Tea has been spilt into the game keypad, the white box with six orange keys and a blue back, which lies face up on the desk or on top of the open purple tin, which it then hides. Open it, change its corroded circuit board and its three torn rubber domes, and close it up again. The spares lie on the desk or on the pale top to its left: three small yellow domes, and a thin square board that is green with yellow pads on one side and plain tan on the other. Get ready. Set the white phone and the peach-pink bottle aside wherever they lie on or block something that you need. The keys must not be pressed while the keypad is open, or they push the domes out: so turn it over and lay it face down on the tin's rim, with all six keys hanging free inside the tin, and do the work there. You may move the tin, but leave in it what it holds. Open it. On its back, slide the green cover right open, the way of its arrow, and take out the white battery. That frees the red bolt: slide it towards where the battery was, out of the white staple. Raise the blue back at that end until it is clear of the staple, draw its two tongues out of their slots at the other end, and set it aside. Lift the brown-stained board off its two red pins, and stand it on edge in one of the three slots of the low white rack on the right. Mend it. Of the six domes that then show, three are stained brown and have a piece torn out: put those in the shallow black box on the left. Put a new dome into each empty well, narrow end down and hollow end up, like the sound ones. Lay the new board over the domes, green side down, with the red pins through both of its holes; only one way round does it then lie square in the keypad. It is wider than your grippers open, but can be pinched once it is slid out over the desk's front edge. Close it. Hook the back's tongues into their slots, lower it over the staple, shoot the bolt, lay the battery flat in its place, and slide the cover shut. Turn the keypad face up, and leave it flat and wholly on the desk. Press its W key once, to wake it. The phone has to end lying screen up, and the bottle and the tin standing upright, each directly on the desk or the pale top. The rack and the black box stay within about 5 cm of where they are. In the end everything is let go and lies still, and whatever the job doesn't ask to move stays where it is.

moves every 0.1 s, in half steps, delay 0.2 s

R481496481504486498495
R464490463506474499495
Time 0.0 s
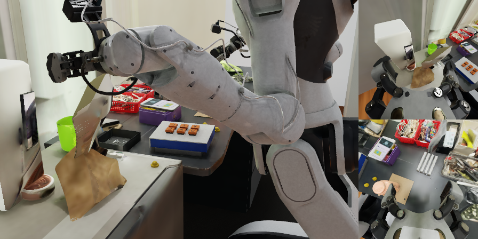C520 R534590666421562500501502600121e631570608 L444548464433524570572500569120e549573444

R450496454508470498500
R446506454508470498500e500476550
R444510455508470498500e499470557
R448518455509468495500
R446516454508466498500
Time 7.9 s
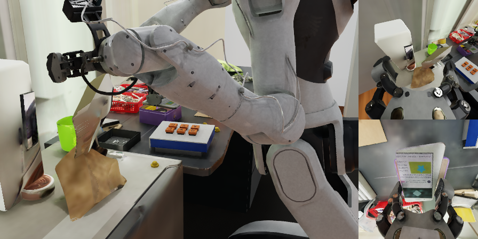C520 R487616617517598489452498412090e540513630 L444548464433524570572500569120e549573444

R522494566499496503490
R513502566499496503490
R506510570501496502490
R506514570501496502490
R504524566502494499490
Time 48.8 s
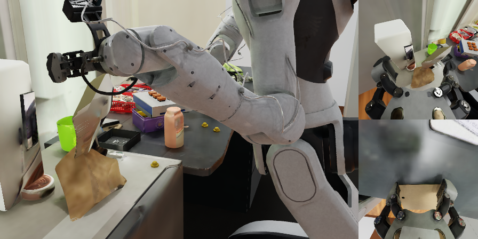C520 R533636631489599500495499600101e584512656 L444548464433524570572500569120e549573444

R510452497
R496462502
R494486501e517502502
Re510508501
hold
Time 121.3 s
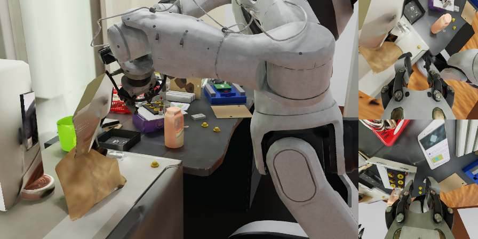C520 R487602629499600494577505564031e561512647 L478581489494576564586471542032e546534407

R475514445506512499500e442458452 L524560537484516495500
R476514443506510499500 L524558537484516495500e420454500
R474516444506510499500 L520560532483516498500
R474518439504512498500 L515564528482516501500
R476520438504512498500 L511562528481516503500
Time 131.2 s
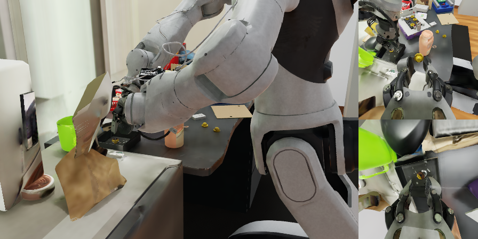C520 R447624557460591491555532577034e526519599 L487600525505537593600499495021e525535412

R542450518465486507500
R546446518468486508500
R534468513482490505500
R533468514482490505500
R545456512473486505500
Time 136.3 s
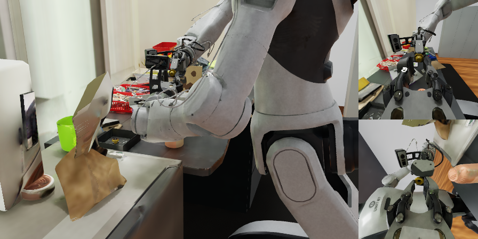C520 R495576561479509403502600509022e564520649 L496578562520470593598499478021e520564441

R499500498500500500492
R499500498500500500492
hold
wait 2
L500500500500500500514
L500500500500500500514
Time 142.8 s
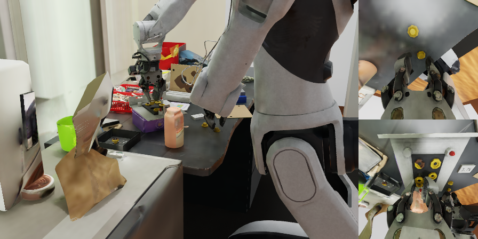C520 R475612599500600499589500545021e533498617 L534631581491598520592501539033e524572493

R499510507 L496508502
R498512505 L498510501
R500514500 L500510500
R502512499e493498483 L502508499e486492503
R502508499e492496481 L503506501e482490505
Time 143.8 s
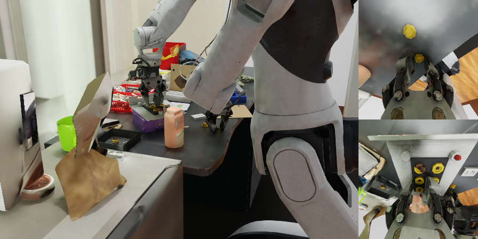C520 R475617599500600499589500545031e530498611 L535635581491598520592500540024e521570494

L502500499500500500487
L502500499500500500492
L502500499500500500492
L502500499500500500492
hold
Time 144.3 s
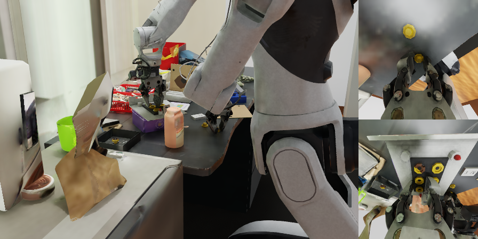C520 R475617599500600499589500545031e531497612 L535635581491597520592500540021e521570494

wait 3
R516486496
R531474490
R538480486
R535492485
R532498487
R517498493
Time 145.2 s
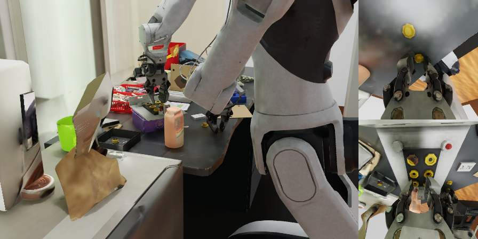C520 R481614598500600500589500545031e532493613 L535635581491597520592500540021e521570494

R513502495
R513506495e498492492
R513508495e498494492
R511506499
R510506497
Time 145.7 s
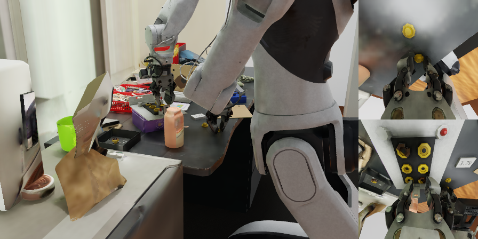C520 R486615596500600499589500545031e533491613 L535635581491597520592500540021e521570494

R512506496
R508504498
R503506501
R501506502
R501504502500500500492
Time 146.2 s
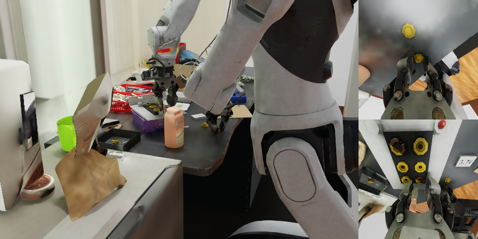C520 R488616595500600499589500545031e533491613 L535635581491597520592500540021e521570494

R499502503500500500492
R499502503500500500484
R500500500500500500485
R500500500500500500487
R500500500500500500492
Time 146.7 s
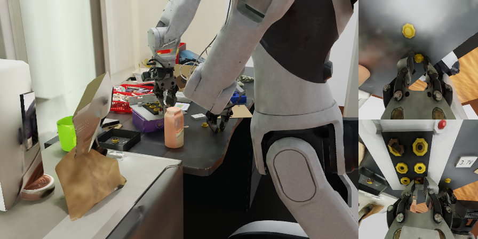C520 R488617595500600499589500545021e533491613 L535635581491597520592500540021e521570494

R500500500500500500492
R500500500500500500492
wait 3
R500486500 L500486500
R500472500 L500470500
R485454485502486508490 L483442486515508503490
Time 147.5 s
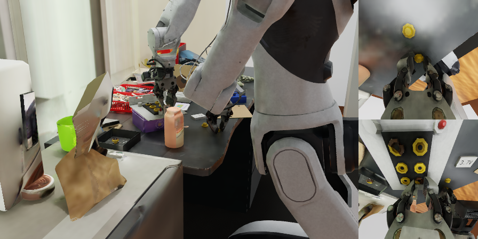C520 R488616595501600500589500545021e533490612 L535635580491598519592500540021e519570491

R471446468501474515490 L469422467531514506490
R466456457501474515490 L463430456531512506490e445488398
R466470459501478511490 L467442461527510504490e453480409
R474482464501484506490 L471458468518508504490
R465486460503484510490 L470462466518508504490
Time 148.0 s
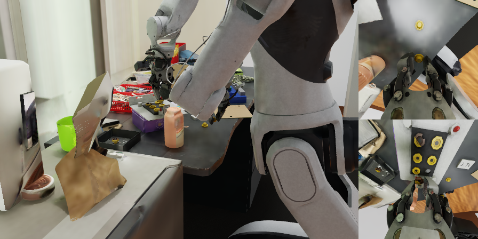C520 R482606589492600500580507560021e534484610 L529620572491592538595496532021e511567475

R455488450502478512490e489512483 L466456462522508504490
R452490444502476512490e487516484 L465458455520508503490
R453500443501478511490 L465460455520508503490
R454506441501476511490 L462462455521508505490
R455510442502478512490 L463466452519506506490
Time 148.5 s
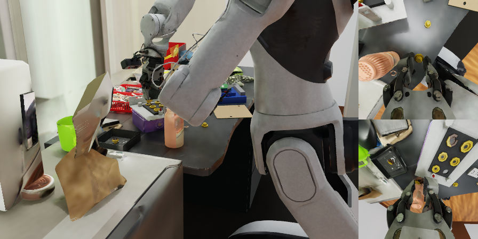C520 R472603578483598501568511572021e532485605 L521612563492585553597494524021e507562455

R456516444502478512490 L461466453520508503490
R456522444501476511490e483548484 L459468449520508503490
R460524447501478511490e484554491 L455470450519506506490
R462530446499480512490 L459474449519508506490
R462536446501476511490 L455476447521508505490
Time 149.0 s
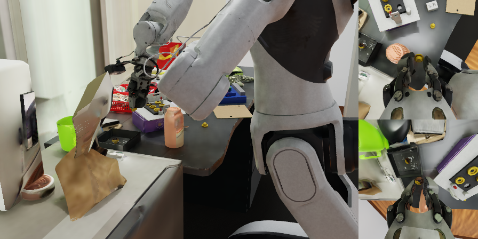C520 R461607565472596499549516586021e528493597 L511604551494573568599494516021e508548431

R464538451503478510490 L455480447518506504490
R471538463503482510490e493560490 L453486446518506504490
R478538471502482508490e495560503 L453486446520508503490
R484538470498486505490 L452490444518506504490
R488534477499486507490 L452496449518506504490
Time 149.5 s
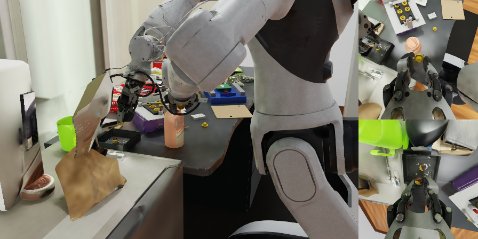C520 R451615554463593495530517594021e525506591 L501598538498559581600495507021e513530416

R492530486501488506490 L456500453516508505490
R495522496502492504490e501530511 L466502466511504503490
R498520496e503532514 L472508479513504502490
R501522497 L476512486517506502490
R501520497 L477516487514506501490e505530504
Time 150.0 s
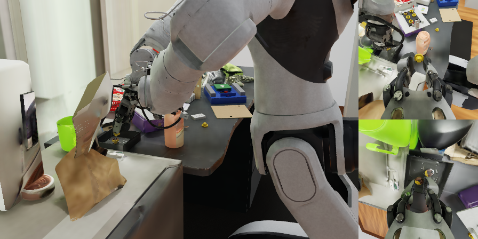C520 R448622550459591491518517597021e524515591 L491597527501546589600498500021e515521411

R499516498 L482514492513504502490e505528504
R502510499e503520510 L487504498507500501490
R502510499e504522512
R503512496 L502498504
R503514496 L502496504
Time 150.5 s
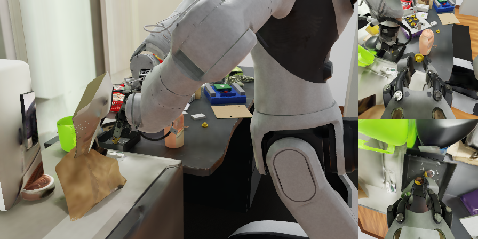C520 R448626550459591491518518597021e525520592 L487600524504538593600499496021e515525412

R499514498 L502496504
R499514498 L502498504
R502514499e506522506 L499498503
R502508499e505520509
R501504497497502499515
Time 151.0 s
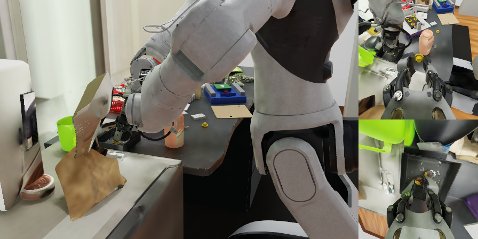C520 R448630550459591491518517597021e525524592 L487600525504537593600499496021e515525412

R499500498498502501515
R500500500500500500510
hold
hold
hold
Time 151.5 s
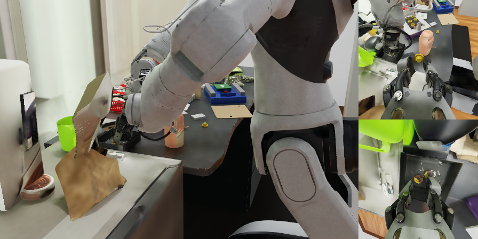C520 R449630550459591491519518596034e526525593 L487600525504537593600499496021e515526412

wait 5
R500470500
R500440500
R509432504482498501500
R524444510466494500500e519470599
R537452523463494499500e532480614
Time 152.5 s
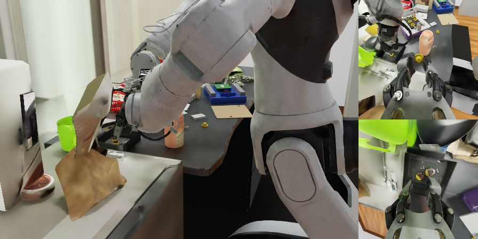C520 R449623549459591488518520596034e526521597 L487600525504537593600499496021e515526412

R544448519463492499500
R550448521463492499500
R549448523465494498500
R532468517478496498500
R531466515479496500500
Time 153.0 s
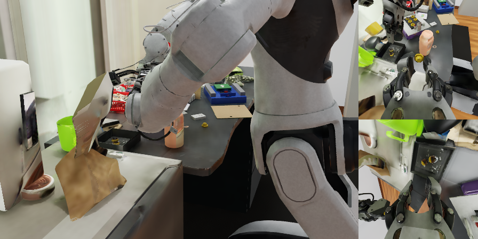C520 R461609555462580454511553584034e535514623 L487600525504537593600499496021e515526412

R543454513469492501500
R530468518478496501500e543508550
R531468520478498498500e544512544
R546456514470494498500
R532470517479496500500
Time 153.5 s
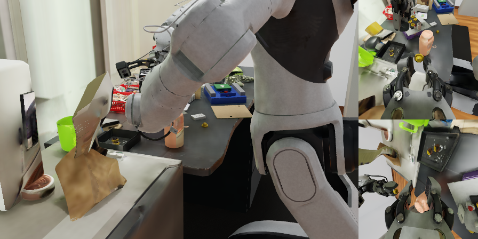C520 R468601558464570438508568573034e545514635 L487600525504537593600499496021e515526412

R534470516477496499500
R546456514468494499500
R532472517478498498500
R534468516477496499500 L507478517515504499490
R547452516466492500500 L512456535530508497490
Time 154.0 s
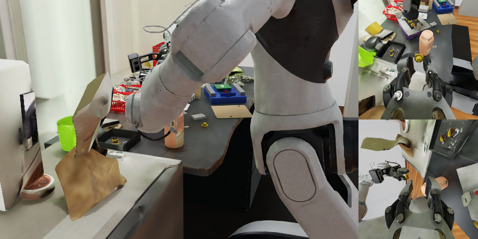C520 R478592563469554422505583555034e556516645 L487600525504537593600499496021e515526413

R552454524463494499500 L512458548532508496490
R552454520463494499500e556530524 L512464555529508495490
R530474513478496498500e535524515 L507480535517504498490
R528474510478496498500 L507480537515504499490
R539460509468494499500 L511472551523506497490
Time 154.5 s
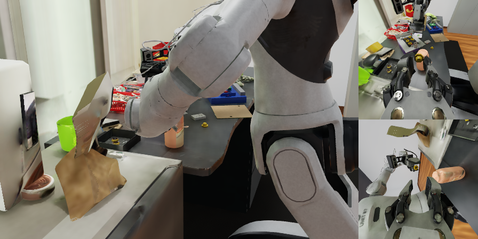C520 R490582567475530408502595530034e567520650 L490590535511514598599498489021e514534417

R530474509472496499500 L516466564528506496490
R516490500479498500500 L514472563528506496490
R505494497488500499500 L508484536517504498490e504542528
L507490530512504498490e507536526
L508486536517504498490
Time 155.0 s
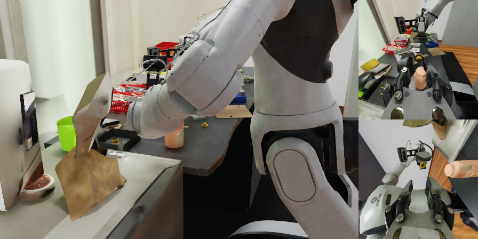C520 R497576568479510403502600509034e571524651 L493583548516493598599498484021e513546425

L510484540517504498490
L505492522509502500490
L505496518508502498490
L506496519510502497490
L507496521509504500490
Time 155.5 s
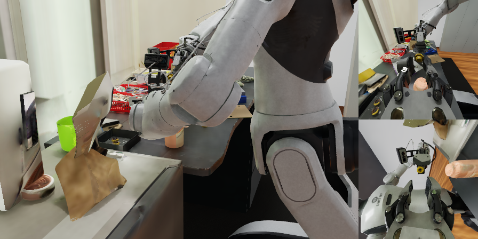C520 R497575568478509403502600509034e571525651 L494580556518481596598499481021e513553431

L504496516507504501490
L502496512506502499490
L504498512506502499490
L506500511
L504500512504502500490
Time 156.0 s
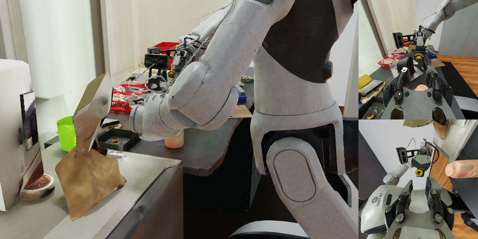C520 R497575568478509403502600509034e571525651 L495578560520473594598499479021e513557437

L506498511506502499490
L504500507
L503502501
hold
hold
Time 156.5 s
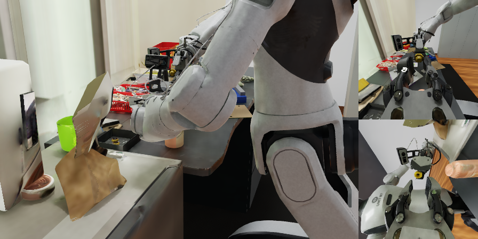C520 R497575568478509403502600509034e571525651 L496577562521469593597499478021e513559440

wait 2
R497500490
R495498482
R495498478
R497498481
R498498488
R498500488
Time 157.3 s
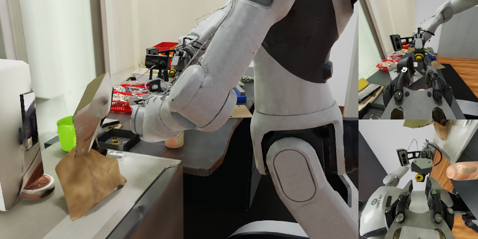C520 R496575565478509403502600508034e570525651 L496577562521469593597499478021e513559440

R498500488
R500500487
R499500489
R499502489
R501502493503498501492
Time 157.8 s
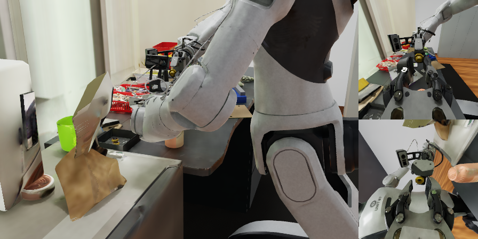C520 R495575562478509403502600508034e568525650 L496577562521469593597499478021e513559440

R501500497503498501492
R499498498500500500484
R499500498500500500484
R501500497500500500486
R501500497500500500487
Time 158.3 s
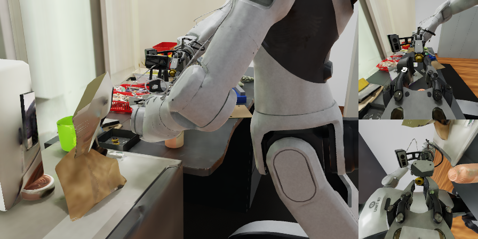C520 R495575562479510403502600509022e568525650 L496577562521469593597499478021e513559439

R501498497500500500492
R500498500500500500492
R500500500500500500492
hold
hold
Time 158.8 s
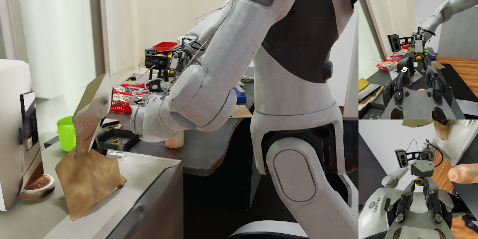C520 R495575561478510403502600509021e568525650 L496577562521469593597499478021e513559439

hold
L501500502500500500514
L501500502500500500514
L500500500500500500510
hold
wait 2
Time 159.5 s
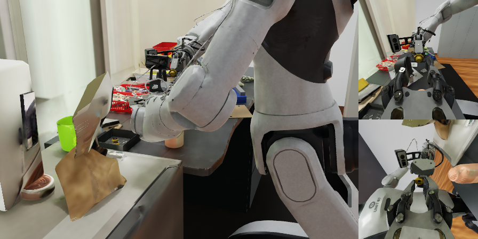C520 R495575561479510403502600509021e568525650 L496577562521469593597499477033e513559439

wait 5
L498504492
L496506484
L507506471482498496500
L522504461466498496500
L542506459462500498500
L552518465462500498500
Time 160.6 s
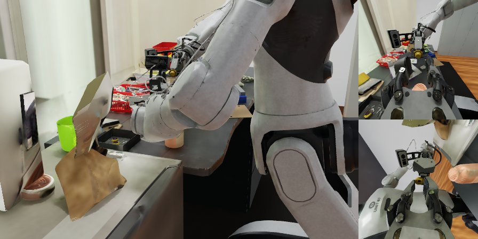C520 R495575561479510403502600509021e568525650 L497579558520478595598496479033e513555434

L558528473464500497500
L561532478464500497500
L560534486462502498500
L559536491462506498500
L558538498464506497500e508502498
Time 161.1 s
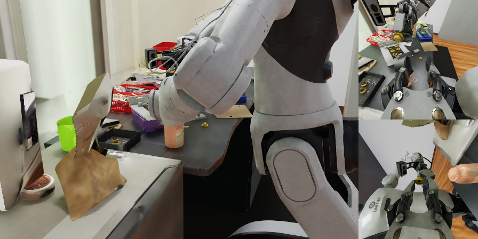C520 R495575561479510403502600509021e568525650 L511588550519516597598486483033e516543421

L555540505465504498500e507516505
L551538515465504498500
L551540523465504498500
L545540533467504502500
L541542537465506503500
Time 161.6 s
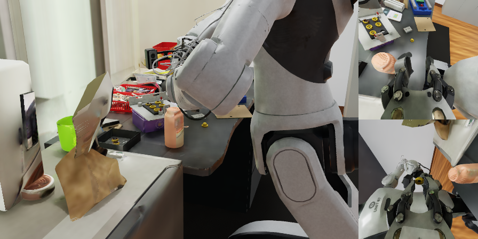C520 R495575561479510403502600509021e568525650 L523599550522546586597480486033e516545422

L532538546468506504500
L524538553469504505500
L516538559469502505500e494564608
L512534564471502505500e497556616
L504530566472500506500
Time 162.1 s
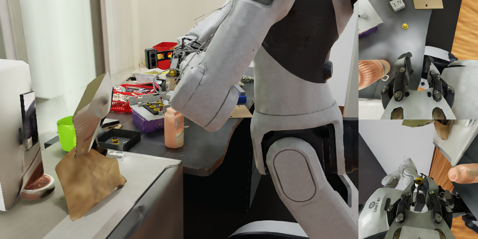C520 R495575561479510403502600509021e568525650 L531612559523573565597479489033e513560441

L497530565473498508500
L493528567473496510500
L490528567473494513500
L486524567475492513500
L485520560481490510500
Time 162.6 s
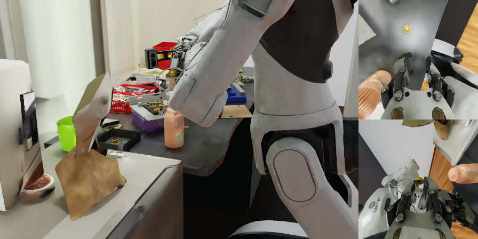C520 R495575561479510403502600509021e568525650 L530621577514590541599486498033e512568472

L490514540488494507500
L489512531490494507500e484476554
L487512527489490508500e482472555
L486508528490492507500
L492508523491494505500
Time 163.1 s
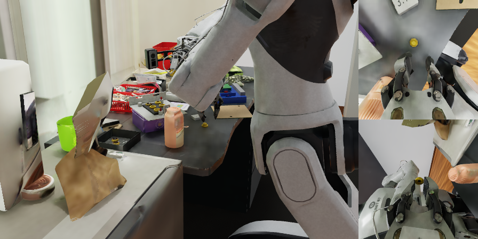C520 R495575561479510403502600509021e568525650 L527625587504595530600494508033e511565492

L493508517493494504500
L496504514e488480525
L496504509496496502500e482478521
L491504509497496506500
L497506511496496505500
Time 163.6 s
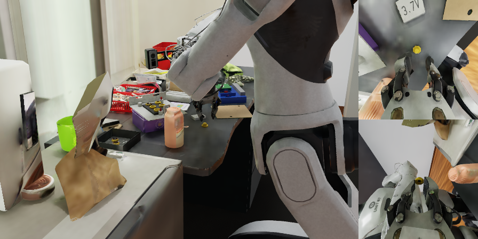C520 R495575561479510403502600509021e568525650 L526627591501597525599496513033e510562500

L497506511495494503500
L496506509495494503500e494482522
L498504505e490484515
L495500503
hold
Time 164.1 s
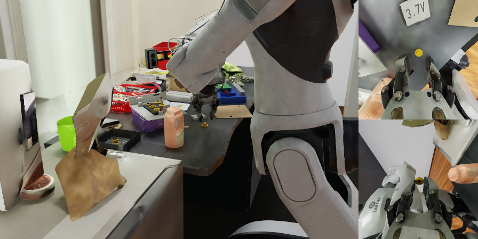C520 R495575561479510403502600509021e568525650 L525629593497598521599500517033e510559505

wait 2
R502498508
R505498518
R488502525505510488490
R471508527512518475490
R466514525513520473490
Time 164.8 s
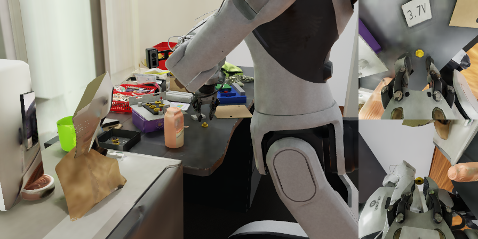C520 R495576564477511403505599510021e569524650 L524629593496598521599500517033e509558505

R464520526513520473490
R471522531513522470490
R474520537514522472490
R482518539518520474490e518490508
R490516540520518473490e520488507
